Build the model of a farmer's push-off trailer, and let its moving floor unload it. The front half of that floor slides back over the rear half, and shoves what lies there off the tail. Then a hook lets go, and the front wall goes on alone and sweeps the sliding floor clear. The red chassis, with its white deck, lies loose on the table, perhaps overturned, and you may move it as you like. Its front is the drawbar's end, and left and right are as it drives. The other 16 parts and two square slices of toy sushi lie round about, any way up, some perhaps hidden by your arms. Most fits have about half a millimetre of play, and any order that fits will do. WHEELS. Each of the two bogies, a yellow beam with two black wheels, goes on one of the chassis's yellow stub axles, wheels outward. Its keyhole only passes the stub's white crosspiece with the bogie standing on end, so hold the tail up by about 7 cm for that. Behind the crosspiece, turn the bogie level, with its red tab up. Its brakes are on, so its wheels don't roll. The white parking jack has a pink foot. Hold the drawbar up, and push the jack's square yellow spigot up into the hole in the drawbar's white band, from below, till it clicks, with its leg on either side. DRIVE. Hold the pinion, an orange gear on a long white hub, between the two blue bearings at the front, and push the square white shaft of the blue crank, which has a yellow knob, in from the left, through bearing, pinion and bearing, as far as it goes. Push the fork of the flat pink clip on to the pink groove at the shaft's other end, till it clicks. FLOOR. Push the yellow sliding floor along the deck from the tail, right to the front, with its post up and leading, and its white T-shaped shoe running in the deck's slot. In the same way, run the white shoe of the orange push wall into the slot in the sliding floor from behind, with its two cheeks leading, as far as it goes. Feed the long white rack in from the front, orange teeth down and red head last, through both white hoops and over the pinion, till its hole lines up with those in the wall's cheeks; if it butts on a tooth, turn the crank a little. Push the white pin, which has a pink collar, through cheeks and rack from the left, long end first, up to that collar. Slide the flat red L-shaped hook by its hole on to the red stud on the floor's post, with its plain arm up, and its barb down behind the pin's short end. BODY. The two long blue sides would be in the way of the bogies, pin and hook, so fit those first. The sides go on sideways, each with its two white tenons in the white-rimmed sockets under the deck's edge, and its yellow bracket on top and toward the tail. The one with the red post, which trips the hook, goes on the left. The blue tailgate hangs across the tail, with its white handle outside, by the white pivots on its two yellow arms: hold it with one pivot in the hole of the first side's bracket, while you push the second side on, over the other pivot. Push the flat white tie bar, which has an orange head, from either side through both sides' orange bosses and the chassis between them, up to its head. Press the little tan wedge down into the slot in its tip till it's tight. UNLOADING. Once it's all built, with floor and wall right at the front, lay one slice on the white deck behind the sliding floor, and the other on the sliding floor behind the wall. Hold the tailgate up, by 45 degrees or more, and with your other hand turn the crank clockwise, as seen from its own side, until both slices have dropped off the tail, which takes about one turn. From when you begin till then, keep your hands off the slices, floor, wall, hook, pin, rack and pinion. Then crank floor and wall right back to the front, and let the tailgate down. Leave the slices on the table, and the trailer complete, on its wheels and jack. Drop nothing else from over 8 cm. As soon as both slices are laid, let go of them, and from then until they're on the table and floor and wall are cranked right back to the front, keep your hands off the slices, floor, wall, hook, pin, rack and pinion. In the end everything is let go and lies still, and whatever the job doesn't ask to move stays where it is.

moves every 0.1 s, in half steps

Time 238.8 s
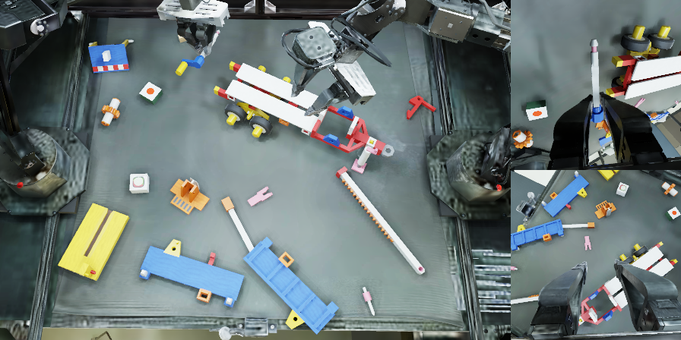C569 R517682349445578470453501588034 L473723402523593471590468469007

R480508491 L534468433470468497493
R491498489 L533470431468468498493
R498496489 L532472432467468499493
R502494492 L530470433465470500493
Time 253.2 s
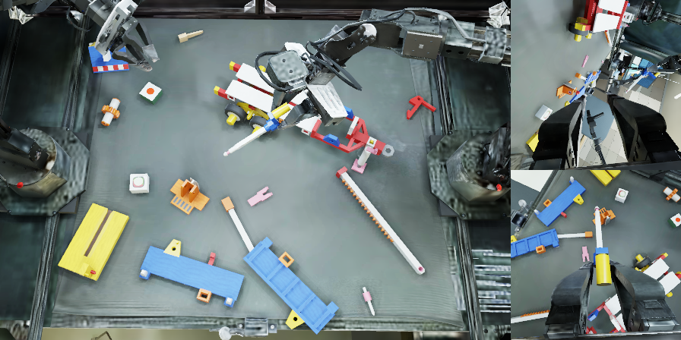C569 R508689345443577471455500589018 L448710387575544451551414501027

L460518510542514484500
L458518508542514484500
L457518507541514487500
L459518506541516487500
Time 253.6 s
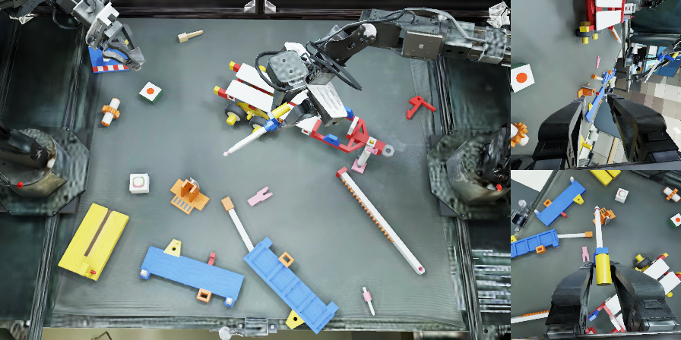C569 R508689345443577471455500589018 L441712388575549456542413475027

L461518505541516487500
L460520503541518487500
L460520503539518488500
L460518503539518488500
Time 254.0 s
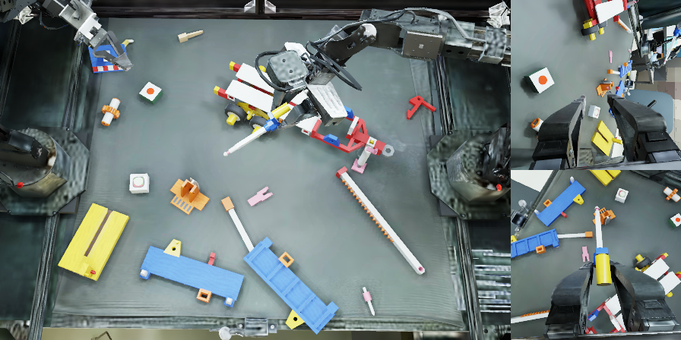C569 R508689345443577471455500589018 L435715389575554460531419450027

L459520501539518488500
L460520499539518488500
L461520498540520490500
L460520496539520491500
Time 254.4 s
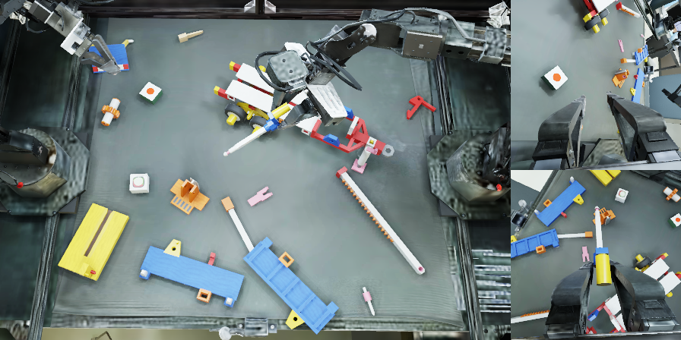C569 R508689345443577471455500589018 L428717388574558465519433428027

L462520495539522491500
L462520495537522492500
L463520492538522494500
L462520490536524495500
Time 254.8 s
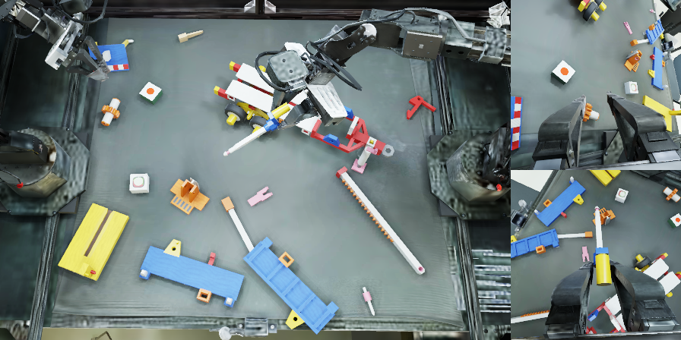C569 R508689345443577471455500589018 L422720387572562470504452413027

L462520490538524494500
L463520489535524493500
L465520488535526493500
L466520486535526496500
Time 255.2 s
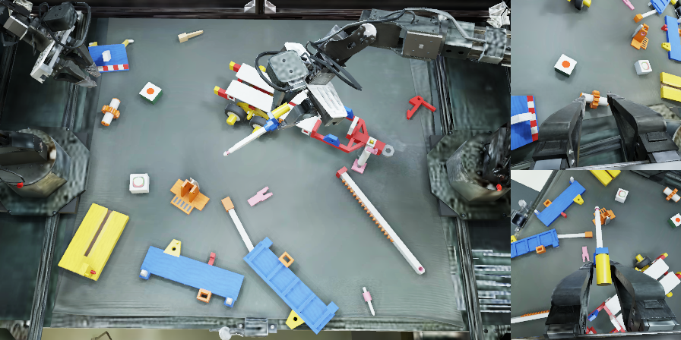C569 R508689345443577471455500589018 L416722385571566474488474404027

L466522483535526496500
L466524483534526494500
L475530485527524495500
L482532485520518498500
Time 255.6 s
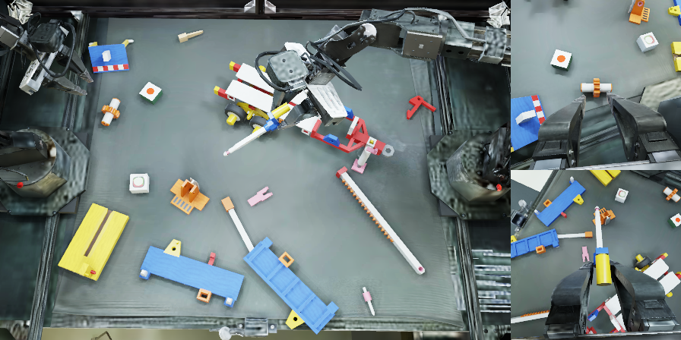C569 R508689345443577471455500589018 L411726383569569477473494404027

L491528485513514499500
L497524490508508498500
L500524493
L503524493
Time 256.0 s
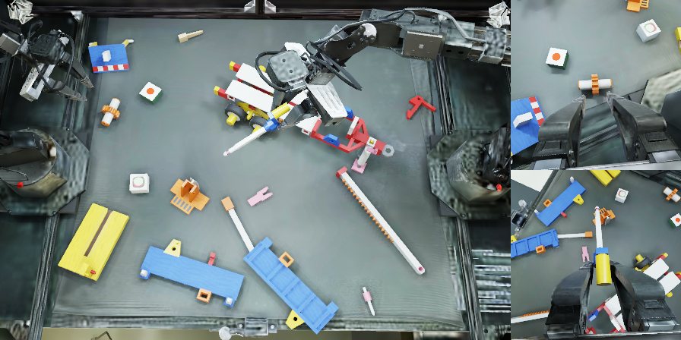C569 R508689345443577471455500589017 L410729382568570478469500405027

L506524494
L508524493
L508520493
L505514492
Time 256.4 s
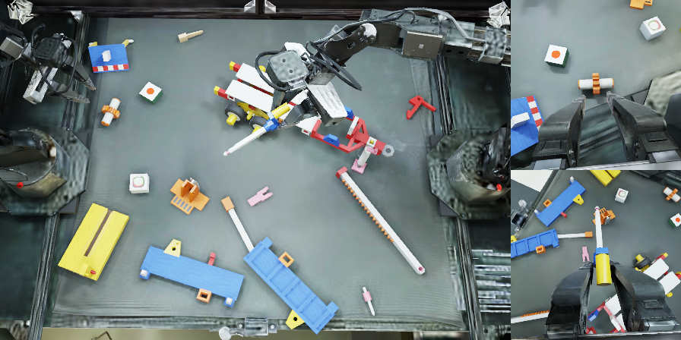C569 R508689345443577471455500589017 L411731382568570479470500405027

L505510492
L503508493
L503508493
L503508493
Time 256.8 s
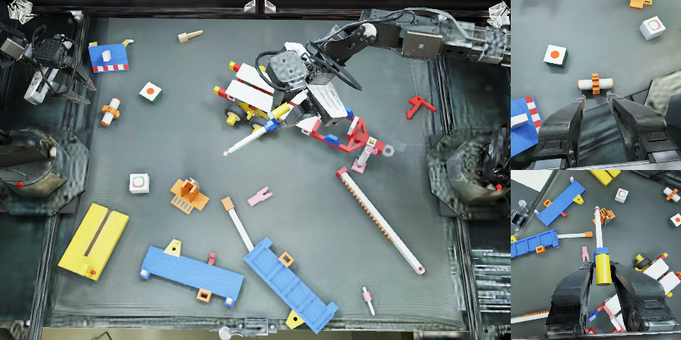C569 R508689345443577471455500589017 L411732382568570479470500405027

L503506493
L501504497
hold
hold
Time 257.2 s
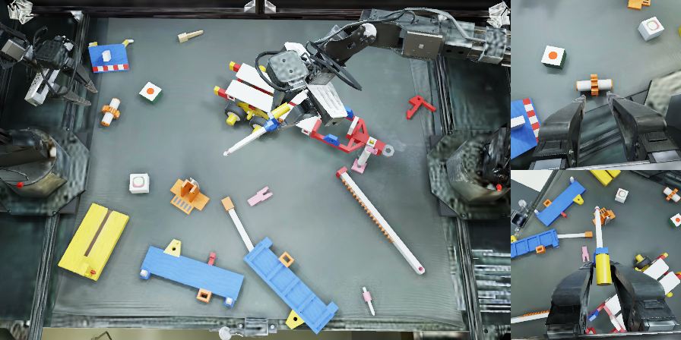C569 R508689345443577471455500589017 L411732381568569477469499405027

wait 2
L503506501
L504510500
L504510500
L504510500
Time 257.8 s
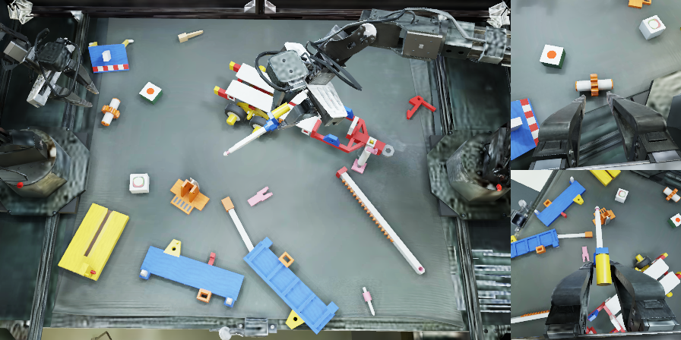C569 R508689345443577471455500589017 L412734381568569477469499405027

L507512500500498500500
L504512500
L507512500
L507512500
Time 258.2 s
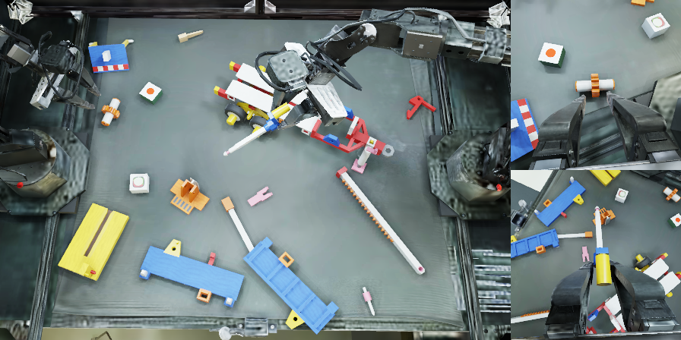C569 R508689345443577471455500589017 L413736381568570478470499405027

L506510499
L506510499
L511510498
L508508498
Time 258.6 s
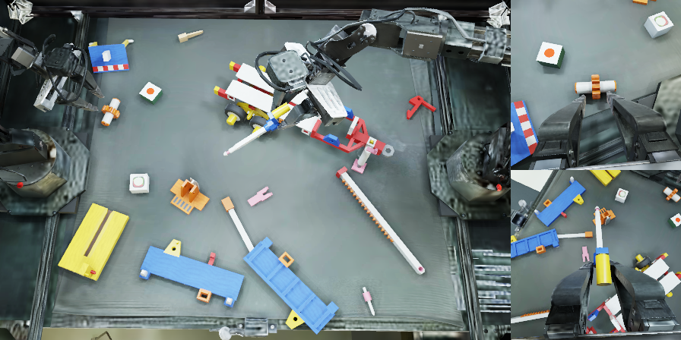C569 R508689345443577471455500589017 L414738381568570478470499405027

L511508498
L511510498
L508508498
L509508495
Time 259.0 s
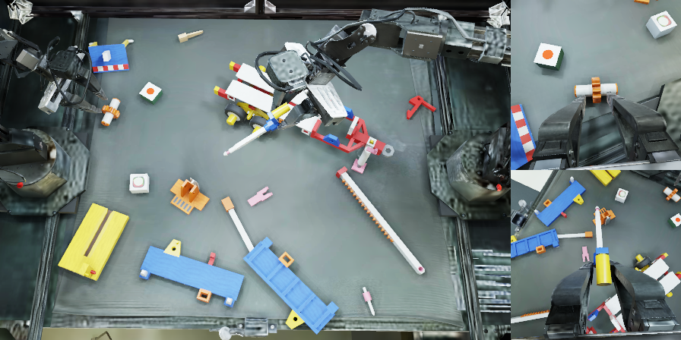C569 R508689345443577471455500589017 L415740380568570478470499405027

L511508496
L510508497
L506504499
hold
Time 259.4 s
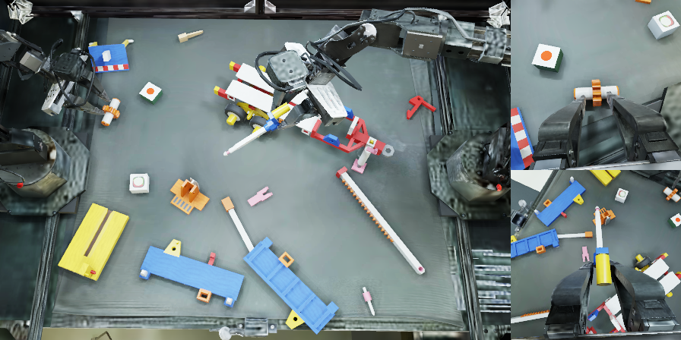C569 R508689345443577471455500589017 L417741380568570478470499405027

hold
hold
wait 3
L500500500500500500473
L500500500500500500473
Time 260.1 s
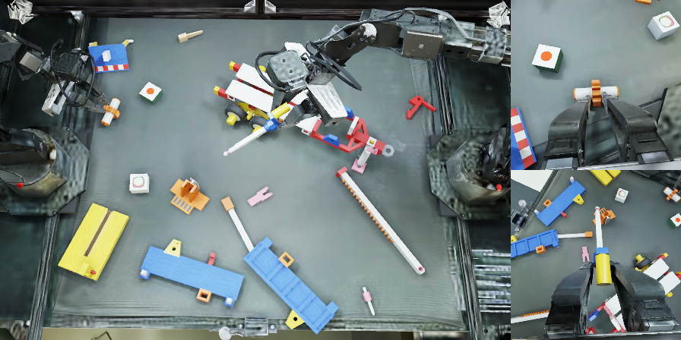C569 R508689345443577471455500589017 L417741380568570478470499405013

L500500500500500500486
L500500500500500500489
L500500500500500500489
L499500498500500500489
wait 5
R507504508499498498490 L500490500
R513508513496498498490 L500480500
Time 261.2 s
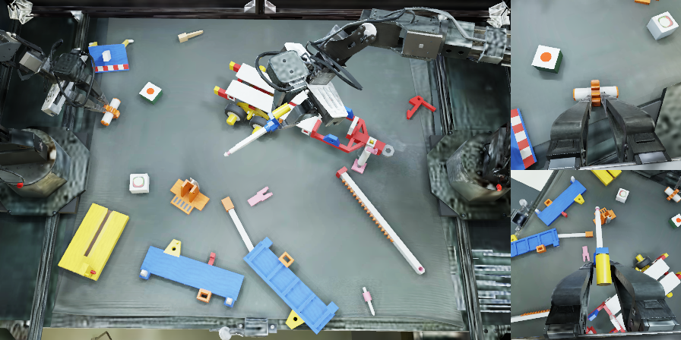C569 R509689345444577471454500589017 L417740379568570478470499405011

R523512526493496500490 L501464502
R531518533491494496490 L500454504
R539524542488494496490 L502450522504500502490
R546526545485492495490 L504448537506502506490
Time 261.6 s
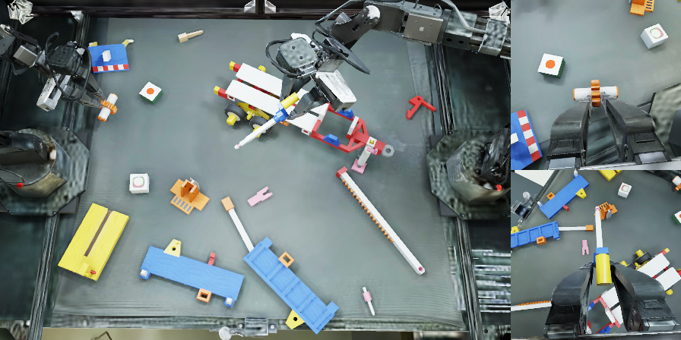C569 R513691351445576465450504586017 L417733380568570478470499405011

R551532551483492494490 L513450560510506508490
R554534556481490492490 L520454572511508510490
R541530541484494493490 L517468560510506508490
R541530538484492493490 L523470558508506509490
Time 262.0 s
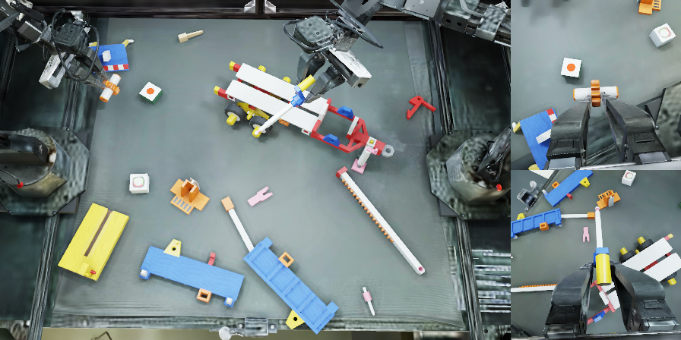C569 R521695360449574456446512583017 L420727388563575478466501406011

R547532540483490494490 L530466566508504509490
R550534545483490494490 L534464568510506508490
R553532550483492494490 L543460568511506507490
R552534548480490493490 L547458567511504507490
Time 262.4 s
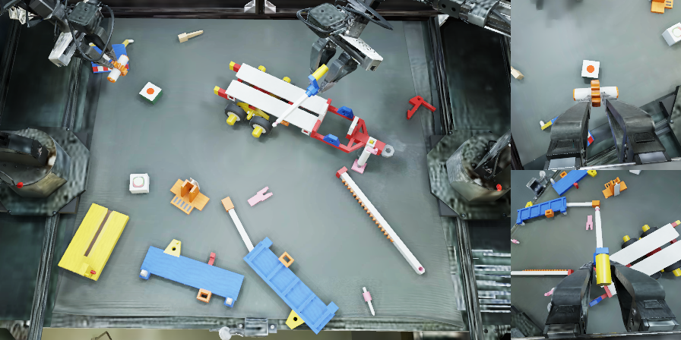C569 R529700368454571447441520578017 L425722398558579478462502407011

R554534552480488493490 L554456568511504507490
R536520537486492497490 L539468549508502505490
R536514537487492498490 L543470544509502504490
R542520543486488497490 L553464550509502504490
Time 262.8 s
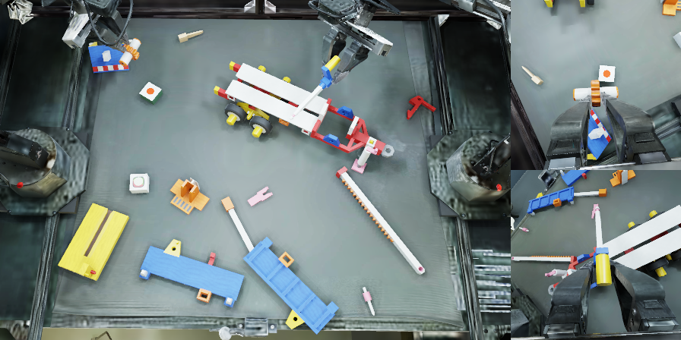C569 R536704375459567438437527572017 L433717405554582479460503408011

R552526555484488496490 L568458552509502504490
R539518542488494496490 L551464539510502501490
R539516537486492497490 L553466534510502501490
R542520543485488498490 L560462539510500501490
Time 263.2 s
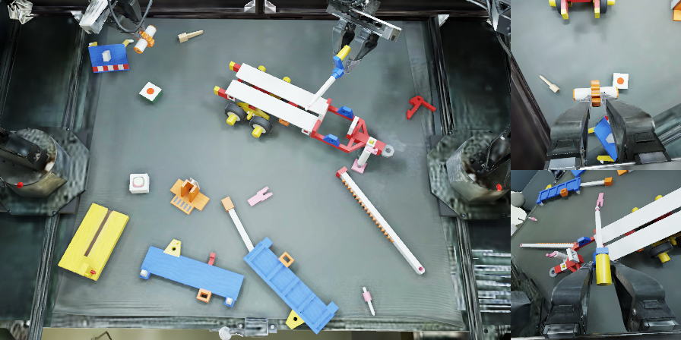C569 R543708383464563431433534566017 L441713410551584481458505409011

R553526554484488496490 L577456540510500501490
R541516541489492497490 L559466528507502500490
R540514539489492497490 L560466527508500498490
R542518543486488497490 L566464526508498498490
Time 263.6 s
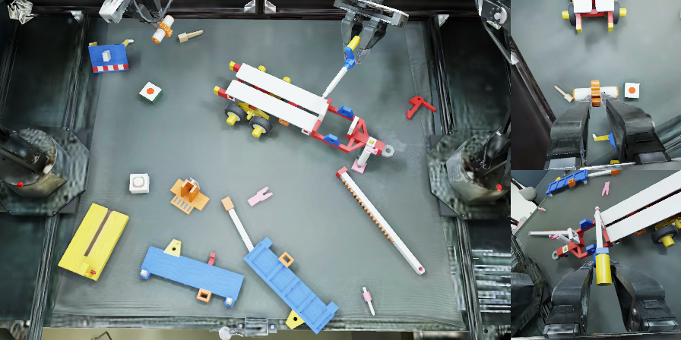C569 R550712391469558425431540560017 L451709413550585482457506410011

R552522553485488498490 L580458525509500499490
R541514541487492498490 L564466518508502498490
R538512536487492498490 L565468515507500496490
R538514536487490498490 L571466514507498496490
